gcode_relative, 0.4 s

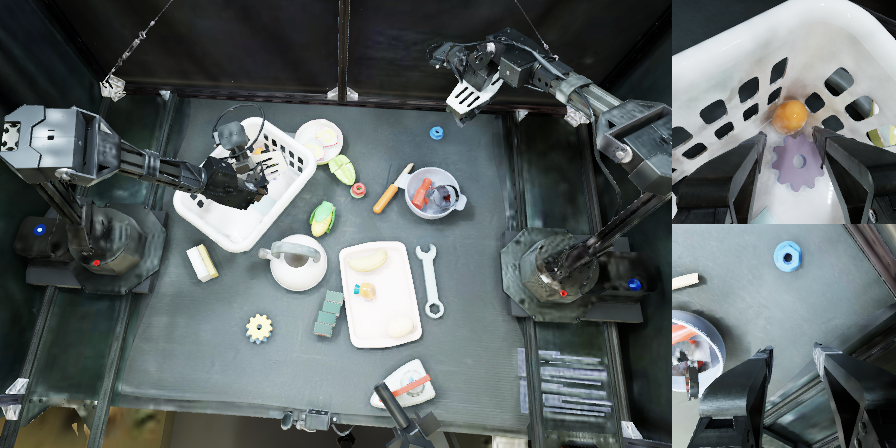R 316 -278 130, 1 0 -100, 73 -68 1, 31. L 222 184 52, 73 11 -67, 34 -92 22, 35. Camera -249 -24 942, 34 2 -94, 6 -100 0

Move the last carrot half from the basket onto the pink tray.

T1 G91 G1 X0.0 Y0.0 Z0.0 A0.0 B0.0 C0.0 S32.3
T2 G91 G1 X9.3 Y1.3 Z-9.7 A0.0 B0.0 C0.0 S34.5
